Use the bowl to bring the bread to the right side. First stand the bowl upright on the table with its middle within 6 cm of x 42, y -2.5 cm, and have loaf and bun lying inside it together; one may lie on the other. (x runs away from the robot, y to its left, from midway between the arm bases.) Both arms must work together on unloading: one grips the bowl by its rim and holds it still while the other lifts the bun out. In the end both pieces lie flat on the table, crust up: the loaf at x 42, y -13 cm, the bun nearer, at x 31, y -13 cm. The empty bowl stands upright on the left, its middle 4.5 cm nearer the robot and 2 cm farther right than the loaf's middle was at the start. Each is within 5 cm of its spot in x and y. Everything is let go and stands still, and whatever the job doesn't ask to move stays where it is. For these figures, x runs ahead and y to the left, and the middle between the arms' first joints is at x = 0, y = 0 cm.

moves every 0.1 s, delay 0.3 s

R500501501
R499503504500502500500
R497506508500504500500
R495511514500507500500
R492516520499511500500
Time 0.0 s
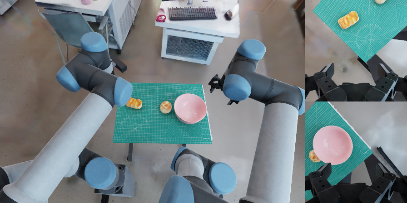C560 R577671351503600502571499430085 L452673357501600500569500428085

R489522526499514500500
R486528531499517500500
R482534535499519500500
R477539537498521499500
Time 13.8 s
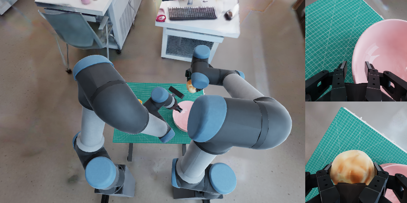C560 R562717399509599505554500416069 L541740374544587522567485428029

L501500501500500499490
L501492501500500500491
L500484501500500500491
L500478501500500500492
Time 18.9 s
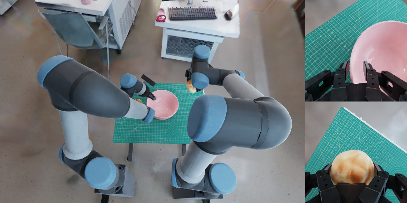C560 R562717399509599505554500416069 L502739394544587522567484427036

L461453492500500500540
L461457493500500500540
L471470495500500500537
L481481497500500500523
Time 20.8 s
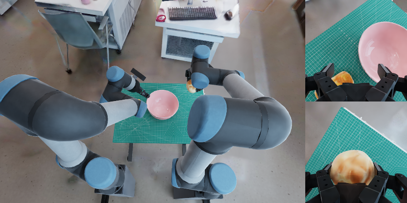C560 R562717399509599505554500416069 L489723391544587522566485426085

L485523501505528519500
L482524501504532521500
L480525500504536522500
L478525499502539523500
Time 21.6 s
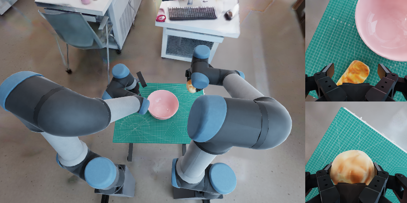C560 R562717399509599505554500416069 L480733390522597511523506403085

L479515497496536517500
L482512497496531514500
L486510498496526511500
L490507499497519508500
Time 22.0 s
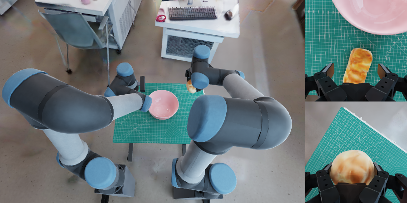C560 R562717399509599505554500416069 L475737389510599505494505400085

L494505500498512505500
L497503500499507503500
L499502501500504502500
hold
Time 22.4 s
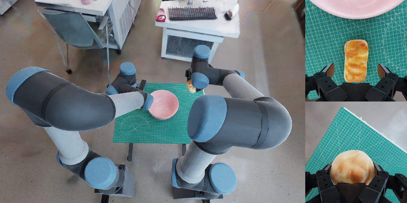C560 R562717399509599505554500416069 L471739389501600500473501404085

hold
hold
hold
hold
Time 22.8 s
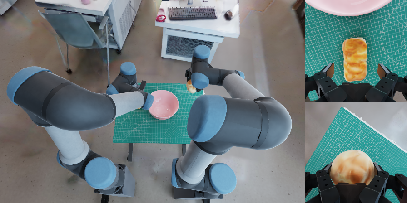C560 R562717399509599505554500416069 L471739389500600500471500404085

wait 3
L500505500
L499511501500499500500
L498516501
L498521501
L497523500
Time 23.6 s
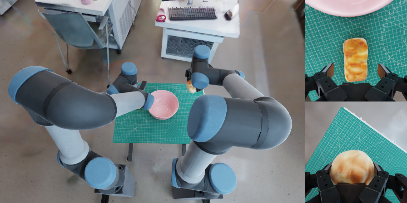C560 R562717399509599505554500416069 L471740389500600500470500404085

L497525500
L497526499
L497525499
L497521498
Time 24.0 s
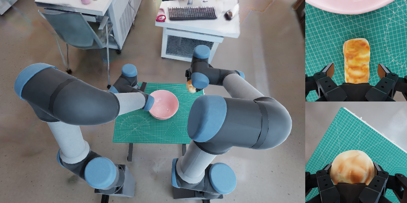C560 R562717399509599505554500416069 L471745390500600501471500404085

L497517498
L497513498499499500460
L497509498499499500460
L497506499499499500460
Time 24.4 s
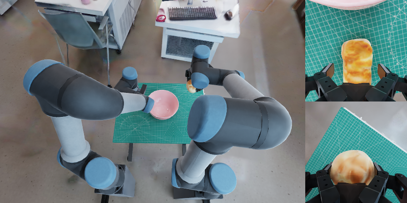C560 R562717399509599505554500416069 L471750390500600501471500404085

L498504499
L498503499500499500460
L498502499500499500460
L498488499500499500460
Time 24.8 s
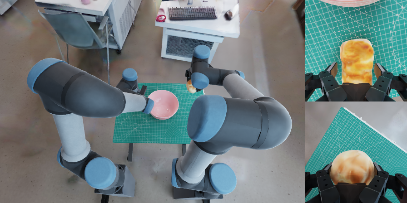C560 R562717399509599505554500416069 L471752390500600500471500404059

L498474499500499500460
L499454499500500500460
L500438499
L510430498
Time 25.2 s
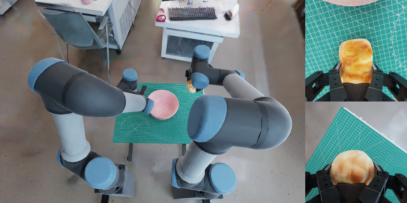C560 R562717399509599505554500416069 L471751389500600500472500404049

L519426496
L526437494
L531449493
L525465494
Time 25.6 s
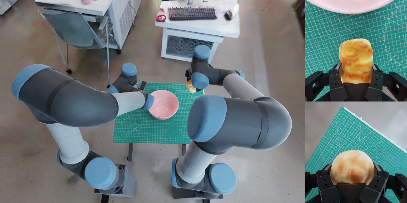C560 R562717399509599505554500416069 L471738389500600500472500404049

L518478496
L511487498
L506492499
L503495500
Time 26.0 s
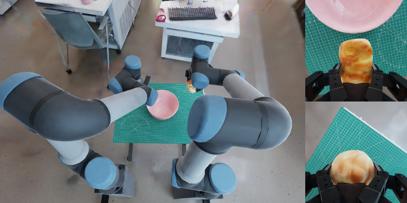C560 R562717399509599505554500416069 L478727388500600500472500404049

L502496500
L501498500
hold
hold
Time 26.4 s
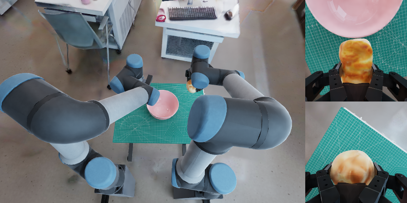C560 R562717399509599505554500416069 L479725388500600500472500404049

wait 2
L510500499
L538499497500498500490
L574497490500496500490
L605496482500494500490
L619496474499494500490
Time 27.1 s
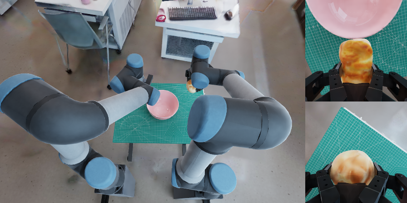C560 R562717399509599505554500416069 L482724387500600500472500404049

L606497472499494500490
L577499477499496500490
L548500484
L525502490
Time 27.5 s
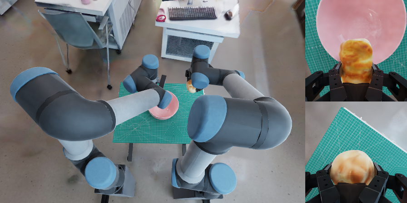C560 R562717399509599505554500416069 L505723384500600501476501403049

L512502495
L505502497
L502502499
L501502499
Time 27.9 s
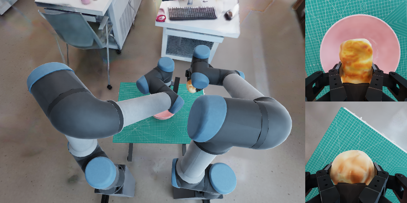C560 R562717399509599505554500416069 L516723380500600500478500402049

hold
hold
hold
hold
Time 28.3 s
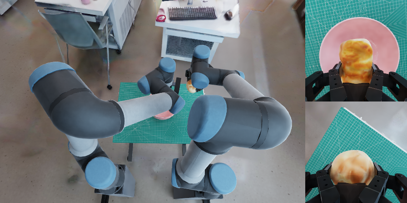C560 R562717399509599505554500416069 L517723380500600500478500402049

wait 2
L501506501
L502512501
L502514501
L501518501
L501520500
L500522500
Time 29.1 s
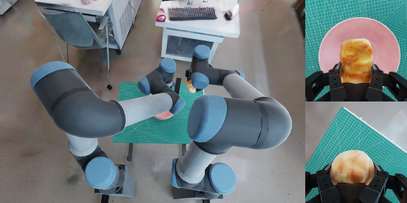C560 R562717399509599505554500416069 L517725380500600500478500402049

L500524500
L500522499
L500523499
L499524499
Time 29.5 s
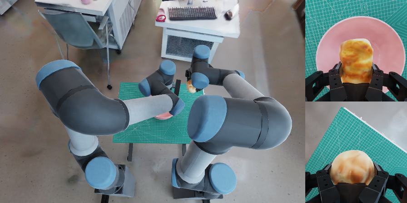C560 R562717399509599505554500416069 L518729380500600500478500402049

L499525499
L499525499
L499523499
L500523499
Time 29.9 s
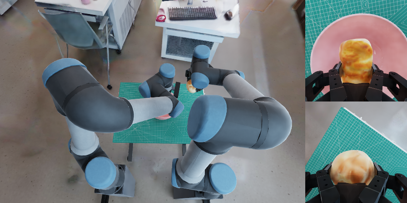C560 R562717399509599505554500416069 L518734380500600500478500402049

L500523499
L500524499
L500525499
L499523499
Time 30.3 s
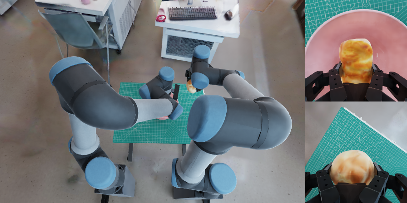C560 R562717399509599505554500416069 L518740380500600500478500402049

L499520499
L499518499
L499512499500500500536
L500508500500500500536
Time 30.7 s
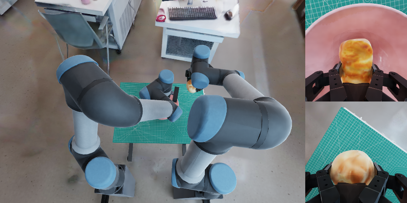C560 R562717399509599505554500416069 L518745380500600500478500402049

L500504500500500500536
L500502500500500500536
L499484500500500500531
L499467500500500500516
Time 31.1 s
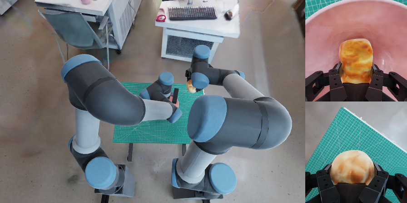C560 R562717399509599505554500416069 L518748380500600500478500402054

L487449505
L475436511
L466440515
L461447517
